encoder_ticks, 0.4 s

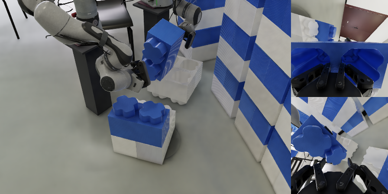R joints -73 70 41 -125 -2 132 -77, 359 -248 458, -21 87 -44, 57 -25 -78, 82. L joints -33 64 17 -136 -119 72 82, 298 -4 479, 13 -99 -8, 29 -4 96, 27. Camera 1208 -1091 1353, -53 52 -67, 72 69 -4
1216,2847,2510,623,2021,3547,1169,82,1671,2777,2239,499,695,2866,2979,27

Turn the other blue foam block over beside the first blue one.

1181,2938,2513,704,2071,3426,1146,82,1739,2933,2191,658,731,2710,3023,0
